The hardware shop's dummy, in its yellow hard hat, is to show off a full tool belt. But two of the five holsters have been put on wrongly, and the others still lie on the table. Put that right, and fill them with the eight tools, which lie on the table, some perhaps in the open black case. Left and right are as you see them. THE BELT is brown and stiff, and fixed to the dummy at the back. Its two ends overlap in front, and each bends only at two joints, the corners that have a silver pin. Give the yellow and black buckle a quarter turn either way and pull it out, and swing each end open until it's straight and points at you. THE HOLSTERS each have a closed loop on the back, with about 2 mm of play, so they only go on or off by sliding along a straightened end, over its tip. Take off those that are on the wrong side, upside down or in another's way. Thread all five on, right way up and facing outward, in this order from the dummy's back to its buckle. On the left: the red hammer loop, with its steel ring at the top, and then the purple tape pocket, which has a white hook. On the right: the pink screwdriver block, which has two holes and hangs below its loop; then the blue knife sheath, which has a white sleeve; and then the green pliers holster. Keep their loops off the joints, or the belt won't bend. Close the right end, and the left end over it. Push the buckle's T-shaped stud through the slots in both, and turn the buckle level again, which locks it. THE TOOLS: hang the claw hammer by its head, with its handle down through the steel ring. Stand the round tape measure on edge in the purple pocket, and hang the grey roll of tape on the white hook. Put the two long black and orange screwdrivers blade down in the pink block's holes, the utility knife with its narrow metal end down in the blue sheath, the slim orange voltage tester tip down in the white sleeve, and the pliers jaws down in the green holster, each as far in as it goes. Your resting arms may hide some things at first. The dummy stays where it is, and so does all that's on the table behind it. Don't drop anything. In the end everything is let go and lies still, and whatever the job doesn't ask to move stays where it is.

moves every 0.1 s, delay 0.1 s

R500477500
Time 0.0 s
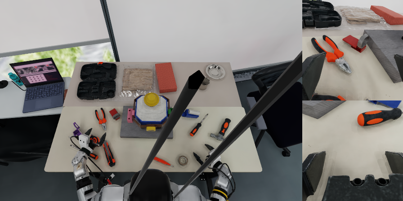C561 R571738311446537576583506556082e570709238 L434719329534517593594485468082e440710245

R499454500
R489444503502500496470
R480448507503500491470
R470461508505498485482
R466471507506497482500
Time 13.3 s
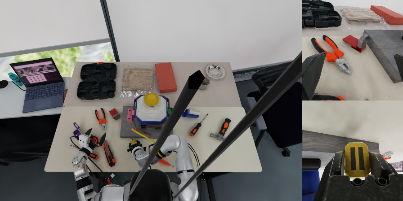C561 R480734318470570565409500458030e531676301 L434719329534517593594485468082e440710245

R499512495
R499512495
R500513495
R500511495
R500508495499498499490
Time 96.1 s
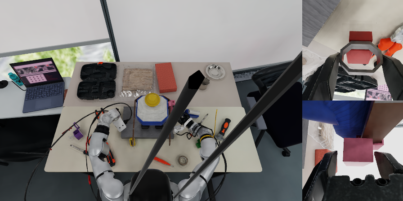C561 R534709358431500572500400500050e567684290 L449727351479592533424506436046e449681293

R528502494500500491532 L508487475491495486490
R522507497499501484532 L507485468490493485490
R518509497499500479519 L509482463488490483490
R517510498499501478500 L512480462488490483490
R512509499499500484500 L511485475492494488490e485491488
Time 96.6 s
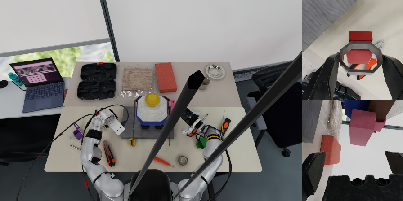C561 R544710357432512572483402501081e569681289 L451721338496598517434510425046e441680287

R512509499499501484500 L510488475492494488490
R515509499499501482500 L511490471491492486490
R516509499499501479500 L511489467490490482490
R517511499499501477500 L513490467490490481490
R518511499499501477500 L514491471491490480490
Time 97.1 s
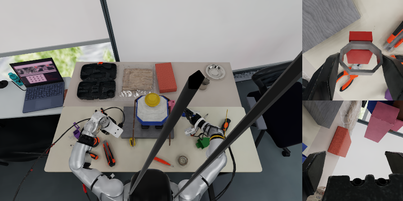C561 R550714356439531573457410502081e571676288 L454715326514599506448512415046e434676280

R518512498498501477500 L514488474493490479490e486487477
R518512498498501477500 L514488476495490479490e487484475
R519511498499501477500 L514491474494490479490
R519511499499501477500 L517493473493491478490
R519510499499501477500 L516491473494490478490
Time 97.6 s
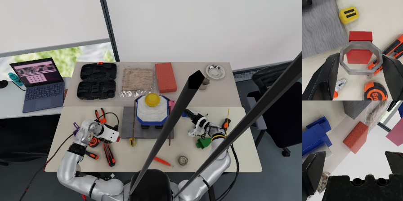C561 R557718356453551572430429505081e572672286 L459711315541591501468515407046e428670269

R519509499499501477500 L519487473495490479490
R520509499499501477500e504498495 L522486471495490479490
R520509499499500477500e503500496 L527487473494490479490
R517506500500500479500 L527489476493491480490
R511502501501500485500 L521493484495494485490
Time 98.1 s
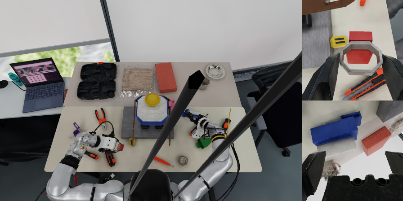C561 R564723356474565571411456507081e573670285 L466706303565576503489513402046e427662257

R511502501501500486500 L517495488495495486490
R512503501500500486500 L516497491495495487490
R513503500500500486500 L515498491494495488490
R509503500500500490500 L510498494495496491490
R504501500501499495500 L508499495496497492490
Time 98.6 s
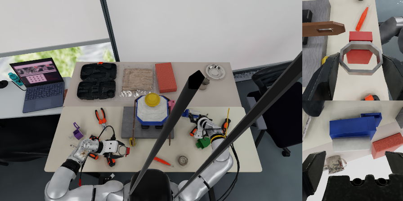C561 R569725356487570571404474508081e573669285 L474704298578563503498508400046e428659254

R503499501 L507499496496497493490
L507499496496497493490
L507499496496497492490
L507500496496497492490
L507500496496497493490
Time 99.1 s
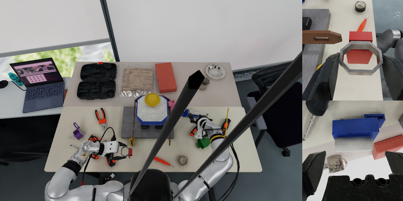C561 R569725356489570571403477507081e573669285 L477703297584555504502503400046e428659254

L505500497497498496490
L502500499498499498490
hold
hold
hold
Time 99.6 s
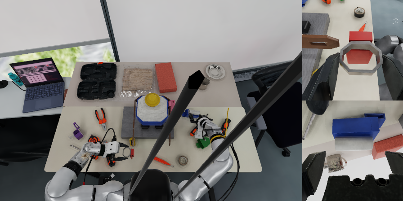C561 R569725356489569571403478507081e573669285 L479703296586551503503501400046e428660254

hold
L499500503500498499490
L499499507501497498490
L499498507
L500499504
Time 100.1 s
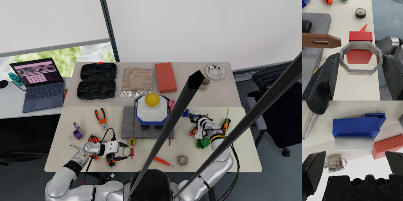C561 R569725356489569571403478507081e573669285 L478703297586550505505501400046e428660254

L500499506
L500500509
L499500512
L498500512
L498500512
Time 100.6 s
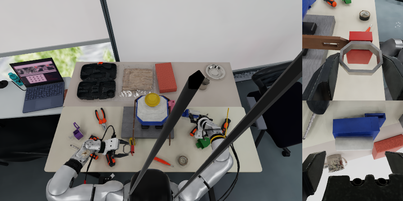C561 R569725356489569571403478507081e573669285 L479703301587549506506501400046e427663256

L498500511
L498501508
L498501508
L498500509
L498500509
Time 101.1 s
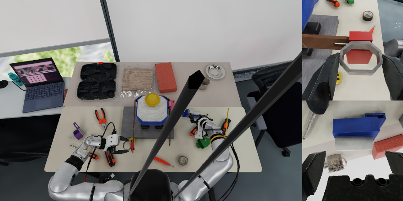C561 R569725356489569571403478507081e573669285 L479703304587549506506500400046e427666259

L498500506
L498500503
hold
hold
hold
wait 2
